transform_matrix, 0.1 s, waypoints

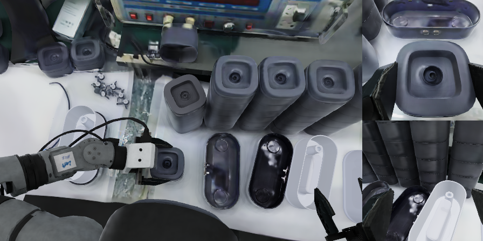R 166 -273 178, 88 39 -28, 39 -92 -6, 80. L 168 53 63, 11 -85 -51, -99 -13 1, 70. Camera 105 10 708, 25 4 -97, 18 -98 0
right matrix: 0.277 0.385 0.880 0.166 0.053 -0.921 0.386 -0.273 0.959 -0.061 -0.276 0.178; gripper: 0.080
left matrix: 0.074 -0.991 0.109 0.168 -0.510 -0.132 -0.850 0.053 0.857 0.008 -0.515 0.063; gripper: 0.070

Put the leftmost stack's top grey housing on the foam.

right matrix: 0.277 0.385 0.880 0.166 0.053 -0.921 0.386 -0.273 0.959 -0.060 -0.276 0.178
left matrix: 0.078 -0.991 0.111 0.168 -0.508 -0.136 -0.851 0.053 0.858 0.010 -0.514 0.054; gripper: 0.060
